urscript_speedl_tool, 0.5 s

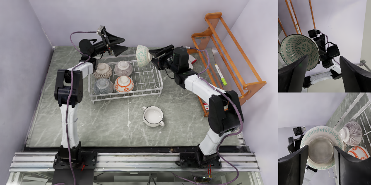R 99 719 663, -46 26 85, 27 95 -15, 52. L -52 679 698, 91 -22 36, -18 -97 -15, 64. Camera 967, 3 85 52, 100 -4 0

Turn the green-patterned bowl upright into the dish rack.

speedl(in_tool([0.011, -0.074, -0.019, 0.45, -0.02, 0.32]), a=5) # right
rq_move(227) # right
speedl(in_tool([-0.029, -0.010, 0.044, -0.01, 0.01, 0.01]), a=5) # left
rq_move(77) # left
